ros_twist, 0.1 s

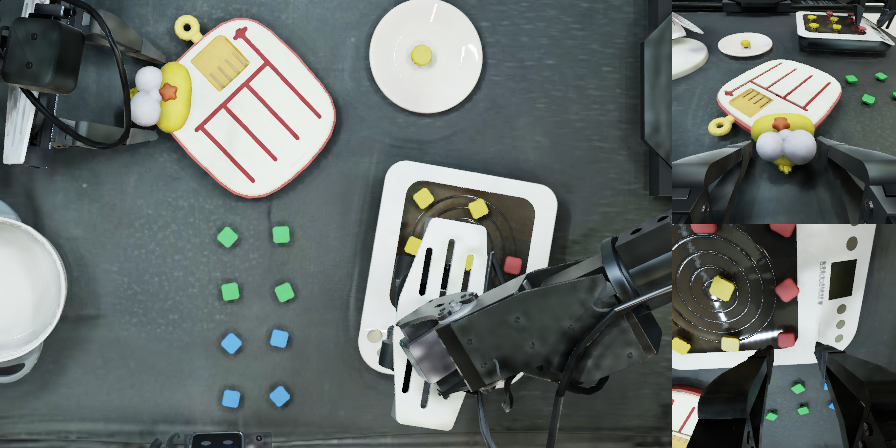R -185 -151 57, 0 1 -100, -98 18 0, 31. L -10 58 18, -14 -88 -46, -99 14 4, 55. Camera -114 -1 884, 0 -11 -99, 0 -99 11

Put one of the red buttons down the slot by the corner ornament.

right_twist: {linear: {x: 0.000, y: 0.001, z: 0.004}, angular: {x: 0.00, y: 0.00, z: 0.00}}
right_gripper: {position: 0.031}
left_twist: {linear: {x: 0.000, y: 0.000, z: 0.000}, angular: {x: 0.00, y: 0.00, z: 0.00}}
left_gripper: {position: 0.014}
